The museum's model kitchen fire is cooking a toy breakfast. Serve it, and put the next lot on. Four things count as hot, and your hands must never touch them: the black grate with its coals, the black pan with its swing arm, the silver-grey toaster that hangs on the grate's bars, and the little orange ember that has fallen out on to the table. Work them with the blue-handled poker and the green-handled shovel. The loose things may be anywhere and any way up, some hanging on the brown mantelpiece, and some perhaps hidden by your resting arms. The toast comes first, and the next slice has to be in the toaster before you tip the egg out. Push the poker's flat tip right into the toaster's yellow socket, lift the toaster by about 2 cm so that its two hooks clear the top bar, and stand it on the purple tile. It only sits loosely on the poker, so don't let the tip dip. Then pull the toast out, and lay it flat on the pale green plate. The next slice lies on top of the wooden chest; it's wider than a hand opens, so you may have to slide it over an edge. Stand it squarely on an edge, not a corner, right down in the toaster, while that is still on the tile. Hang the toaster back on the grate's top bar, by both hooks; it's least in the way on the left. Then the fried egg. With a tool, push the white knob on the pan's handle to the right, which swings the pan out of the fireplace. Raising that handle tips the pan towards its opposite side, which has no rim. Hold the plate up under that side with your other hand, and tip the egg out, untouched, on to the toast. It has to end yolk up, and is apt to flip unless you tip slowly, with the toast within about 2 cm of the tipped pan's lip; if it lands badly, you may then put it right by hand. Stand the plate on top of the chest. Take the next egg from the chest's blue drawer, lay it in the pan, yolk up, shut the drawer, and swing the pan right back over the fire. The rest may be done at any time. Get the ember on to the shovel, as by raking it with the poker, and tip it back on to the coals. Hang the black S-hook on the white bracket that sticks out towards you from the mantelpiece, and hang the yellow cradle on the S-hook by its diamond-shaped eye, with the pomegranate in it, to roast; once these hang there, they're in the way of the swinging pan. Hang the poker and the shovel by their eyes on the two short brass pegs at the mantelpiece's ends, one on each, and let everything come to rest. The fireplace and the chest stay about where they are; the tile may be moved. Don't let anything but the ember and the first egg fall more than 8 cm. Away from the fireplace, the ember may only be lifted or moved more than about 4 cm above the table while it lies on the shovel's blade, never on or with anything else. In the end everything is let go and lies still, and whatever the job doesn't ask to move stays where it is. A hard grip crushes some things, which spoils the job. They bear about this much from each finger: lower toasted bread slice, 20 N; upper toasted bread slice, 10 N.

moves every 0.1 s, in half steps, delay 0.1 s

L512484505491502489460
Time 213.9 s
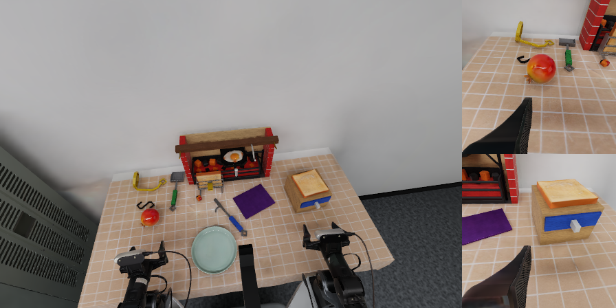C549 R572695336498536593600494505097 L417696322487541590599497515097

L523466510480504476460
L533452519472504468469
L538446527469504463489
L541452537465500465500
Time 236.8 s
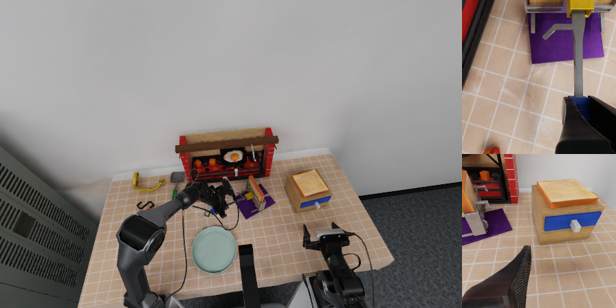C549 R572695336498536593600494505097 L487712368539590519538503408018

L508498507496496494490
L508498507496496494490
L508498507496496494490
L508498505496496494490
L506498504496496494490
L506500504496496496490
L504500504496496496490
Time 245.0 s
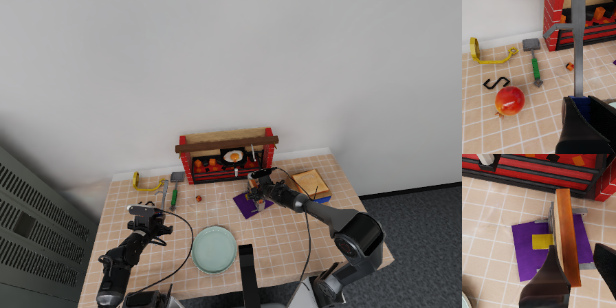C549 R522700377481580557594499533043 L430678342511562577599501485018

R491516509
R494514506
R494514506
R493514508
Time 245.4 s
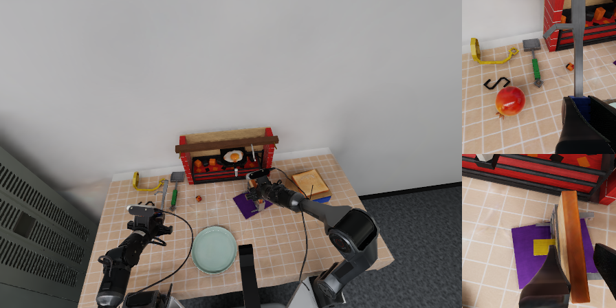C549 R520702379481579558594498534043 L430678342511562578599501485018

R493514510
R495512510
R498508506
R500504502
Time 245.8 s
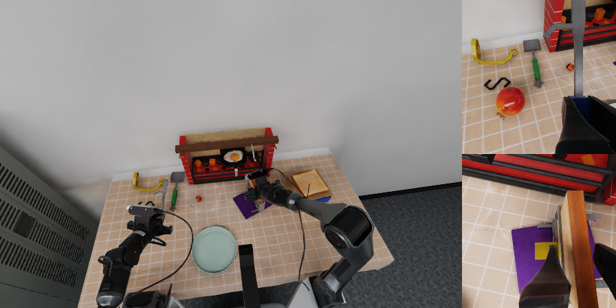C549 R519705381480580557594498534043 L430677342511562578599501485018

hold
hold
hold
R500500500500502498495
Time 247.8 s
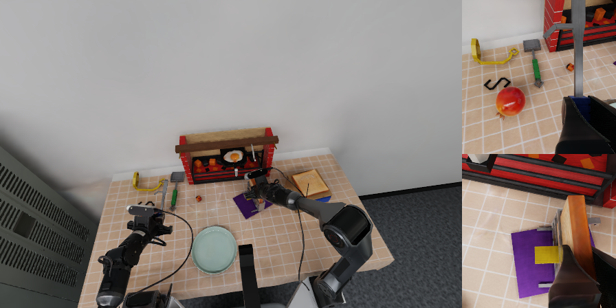C549 R519705382480579558594498534016 L430677342511562578599501485018

R504504496498502498495
R502502496
R502502496
R502502496
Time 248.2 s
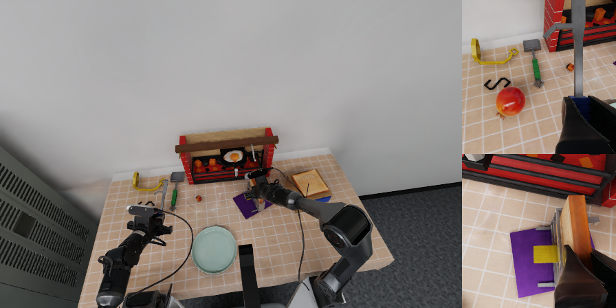C549 R519705382481579558594498533011 L430677342511562578599501485018

hold
hold
hold
hold
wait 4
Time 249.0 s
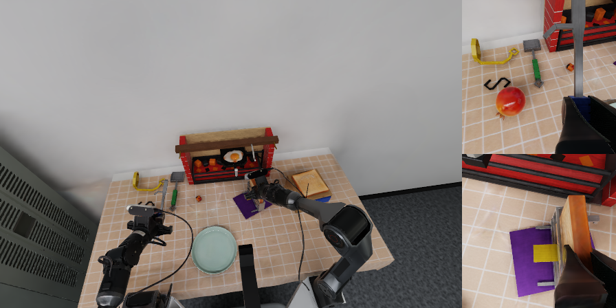C549 R519705381482579558594498533011 L430677342511562578599501485018

R500476500
R500452500
R500430500
R496414502
R496410502
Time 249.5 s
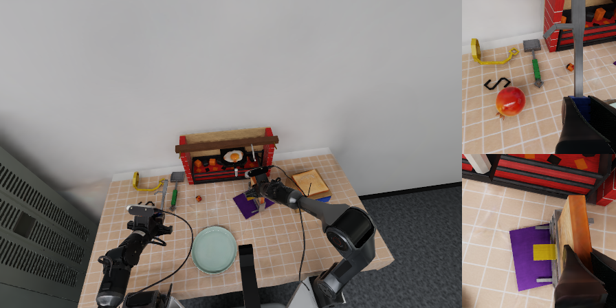C549 R520700381483581557595497532011 L430677342511562578599501485018

R496410502
R496408498504494504500
R494404494504492502500
R487406459514474497500
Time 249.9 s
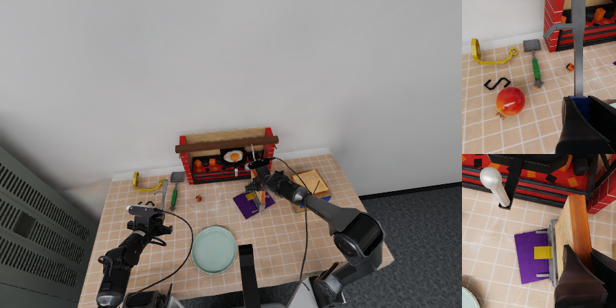C549 R520687380483581557594497533011 L430677342511562578599501485018

R479408428523458492500
R452450398524448506500
R431494382519448517500
R410536393503468544500
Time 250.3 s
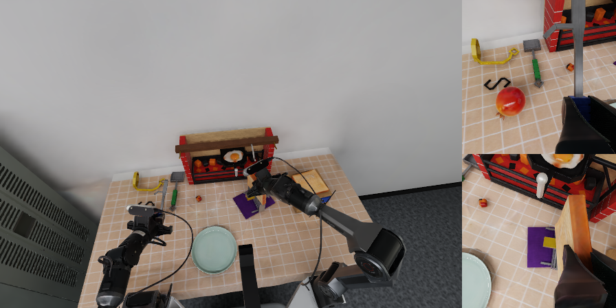C549 R516677368471576558585492552011 L430677342511562578599501485018

R393552407487486565500
R393552434474508578500
R398548450466520582500
R403552460460520579500
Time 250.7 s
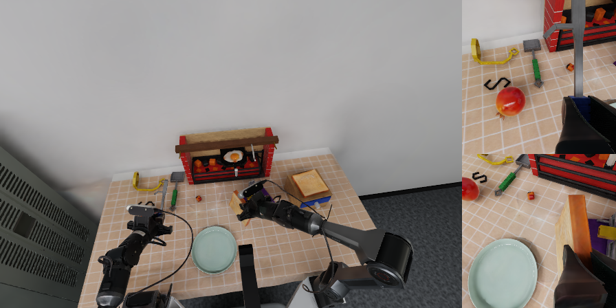C549 R501687352446568550579521557011 L430677342511562578599501485018

R404556465458518577500
R406554443452500573500
R408550421453484567500
R425538406456472555500
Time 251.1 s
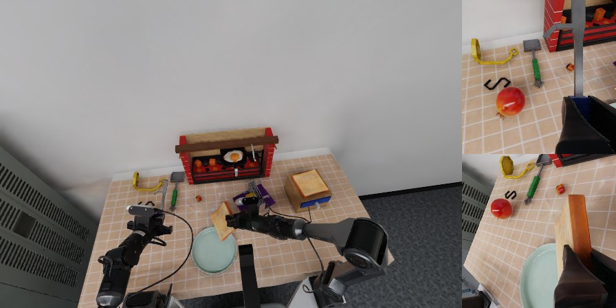C549 R488699345427555540568562539011 L430677342511562578599501485018

R442528399458468545500
R460516415465470531500
R473508428472474524500
R483500457485484515500
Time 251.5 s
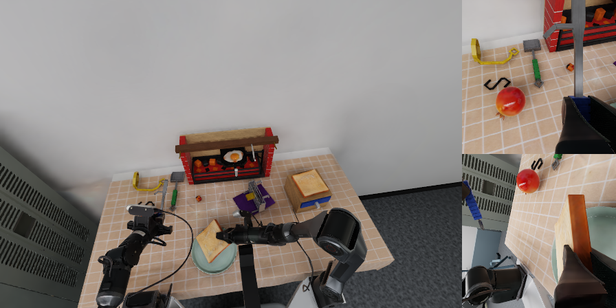C549 R479705331412544517548583530011 L430677342511562578599501485018

R492496477493492510500
R495494492498496506500
R496494496
R496494498
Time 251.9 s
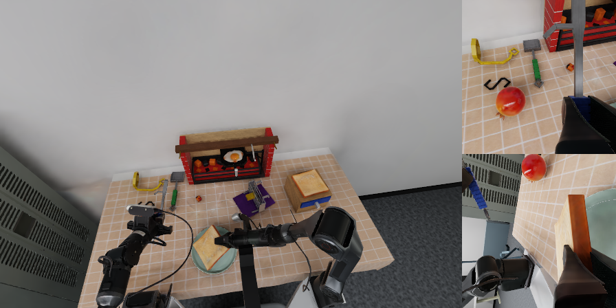C549 R478706327410542511544585528011 L430677342511562578599501485018

R496494498
R496494500
R496494500
R496494500
R496492500
R496492500
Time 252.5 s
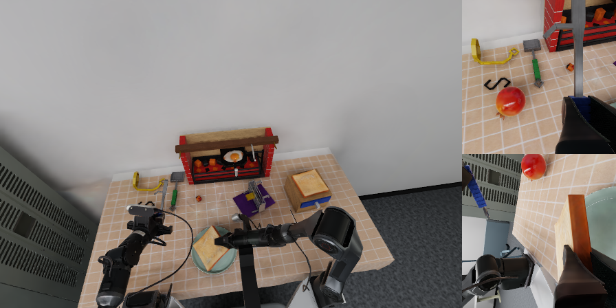C549 R478706327410542511543586528011 L430677342511562578599501485018

R496494498
R496494500
R496496500
R498496500
R498508502502500502500
R498518506504502502500
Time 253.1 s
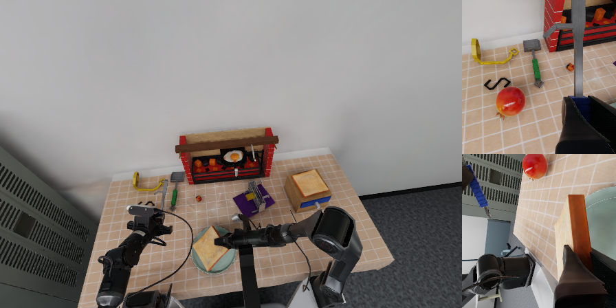C549 R478706327410542510543586528011 L430677342511562578599501485018

R498516506
R497516508506502502500
R498514506506502502500
R498516506506502502500
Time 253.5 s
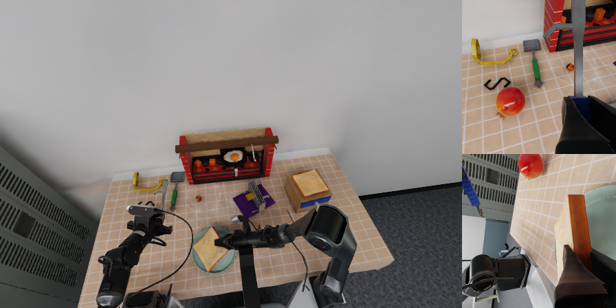C549 R478709327410542511543585529011 L430677342511562578599501485018

R500510504
R500508504
R498510504
R498512506504502502500
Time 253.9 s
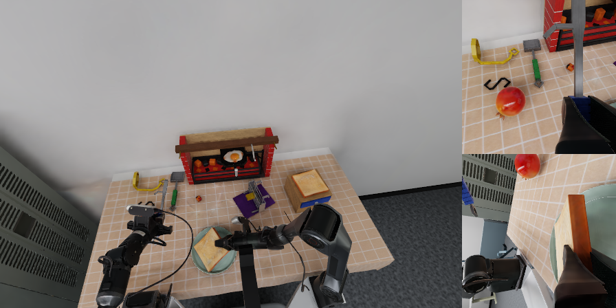C549 R478712327410542512544585531011 L430677342511562578599501485018

R498512506506502502500
R498506506506502502500
R500500504
hold
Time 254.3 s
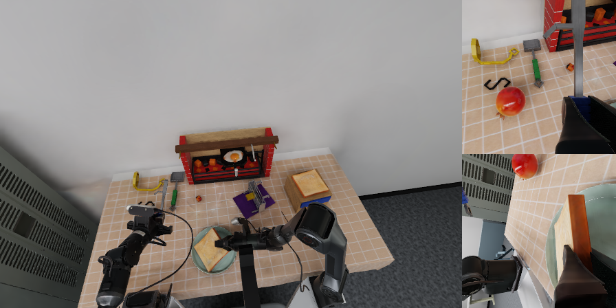C549 R478714328410542513544584532011 L430677342511562578599501485018

hold
hold
hold
hold
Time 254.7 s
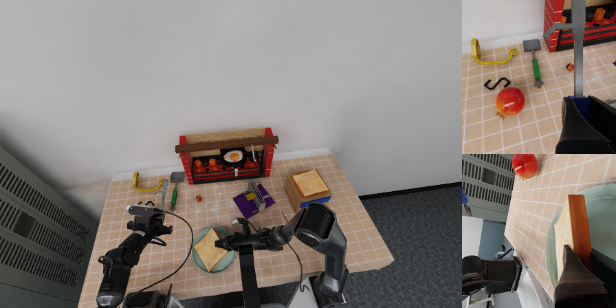C549 R478714328410542513544584532011 L430677342511562578599501485018

hold
hold
hold
hold
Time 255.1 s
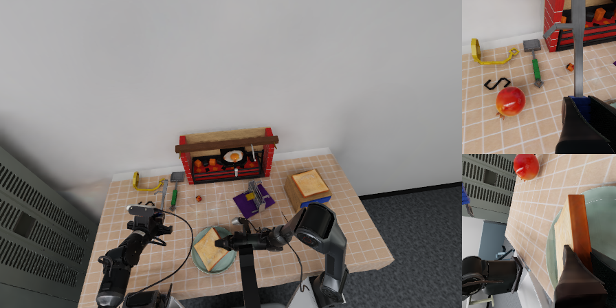C549 R478714328410541514543584532011 L430677342511562578599501485018

R500500500498500500538
R500500500498500500538
R500500500498500500525
R498500500500500500506
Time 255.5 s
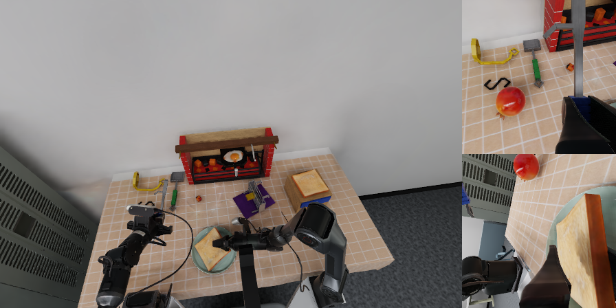C549 R478714328410541514543584532045 L430677342511562578599501485018

R498500498
R498500500
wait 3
R498500500509500487500
R498500498518500473500
R500496502525502464500
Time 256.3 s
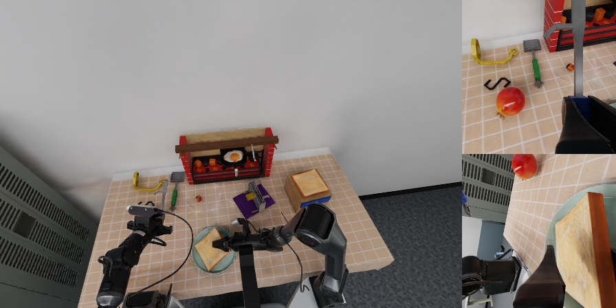C549 R478715327411544514546582534049 L430677342511562578599501485018

R501488508529502462500
R511478517520502473500
R520470522511502487500
R524464522504500496500
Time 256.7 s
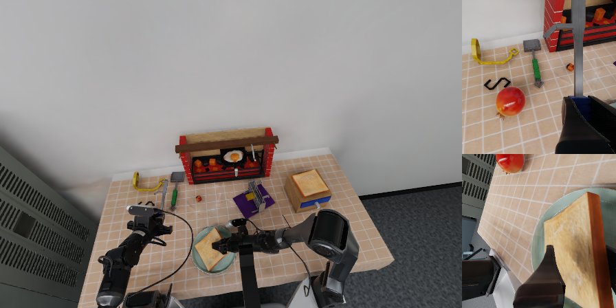C549 R479714328421558520560568542049 L430677342511562578599501485018

R526462524
R528448522
R531434520
R540430533507504492500
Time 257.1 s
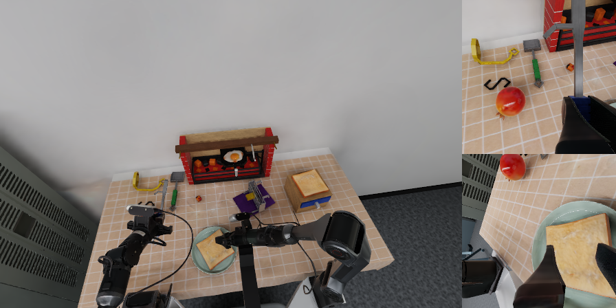C549 R483708331421558520560567543049 L430677342511562578599501485018

R548430550515510489500
R572442586532520480500
R592452613544526473500
R610462629551532466500
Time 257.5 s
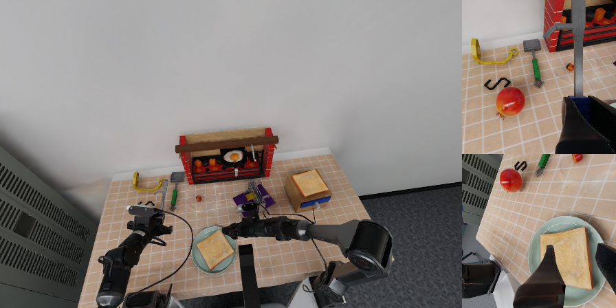C549 R491699339426561529566560546049 L430677342511562578599501485018

R622466630551534460500
R635468621550534452500
R644468613546532447500
R655464600539532443500
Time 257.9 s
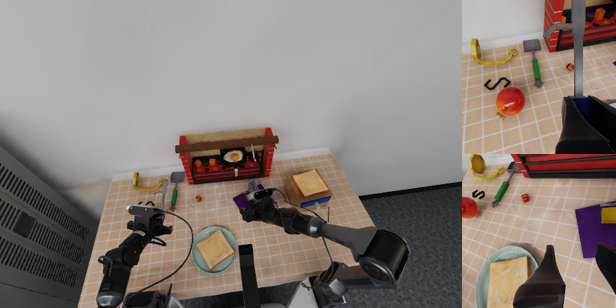C549 R510696357446564555584531545049 L430677342511562578599501485018

R662462589529532440500
R665456573517530437500
R666452561509528436500
R665442551497524440500
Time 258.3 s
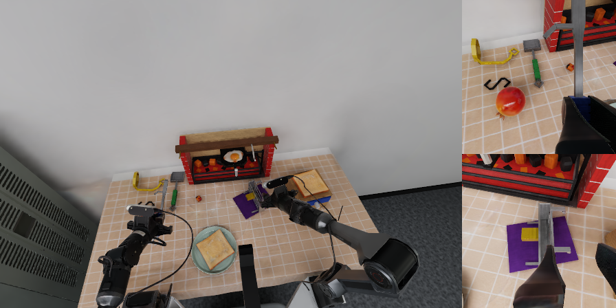C549 R535692371479568570594495533049 L430677342511562578599501485018

R665438545487522441500
R663446547472520448500
R661460551460518453500
R656496552447520462500
